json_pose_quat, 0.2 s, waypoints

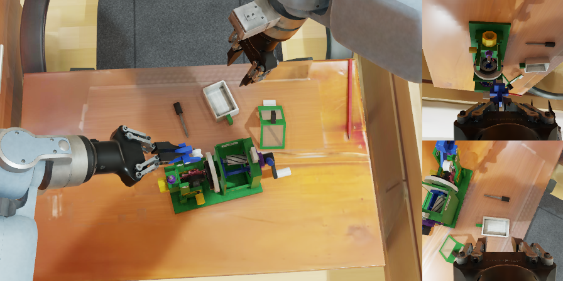R 541 -71 126, -3 28 -96, 89 44 10, 43. L 387 35 165, 20 -77 -61, 97 25 1, 8. Camera 102 -2 1099, 31 -2 -95, -5 -100 0
{"right": {"position": [0.541, -0.071, 0.126], "rotation": [0.087, -0.518, -0.843, -0.114], "gripper": 0.043}, "left": {"position": [0.387, 0.035, 0.165], "rotation": [0.351, 0.550, 0.709, -0.268], "gripper": 0.008}}

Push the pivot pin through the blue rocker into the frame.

{"right": {"position": [0.541, -0.070, 0.126], "rotation": [0.088, -0.518, -0.843, -0.114]}, "left": {"position": [0.378, 0.037, 0.154], "rotation": [0.348, 0.556, 0.704, -0.272], "gripper": 0.000}}
